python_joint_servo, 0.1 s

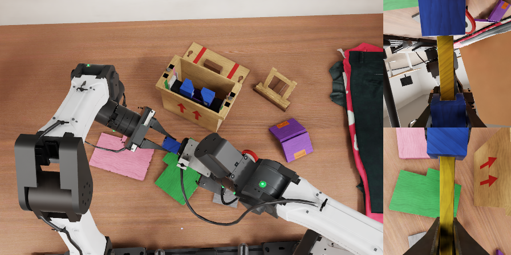R joints 51 73 52 -35 8 -17, 219 -3 167, 45 36 -82, 85 -46 27, 12. L joints -6 112 82 -94 61 -36, 255 76 189, -37 -84 -40, 83 -49 26, 27. Camera 24 31 896, 36 -1 -93, -4 -100 0
right.servo_j([0.898, 1.269, 0.907, -0.619, 0.133, -0.297])
right.gripper.move(0.012)
left.servo_j([-0.113, 1.948, 1.426, -1.643, 1.059, -0.632])
left.gripper.move(0.027)

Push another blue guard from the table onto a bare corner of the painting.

right.servo_j([0.898, 1.266, 0.911, -0.614, 0.136, -0.295])
right.gripper.move(0.000)
left.servo_j([-0.113, 1.941, 1.427, -1.638, 1.061, -0.640])
left.gripper.move(0.000)
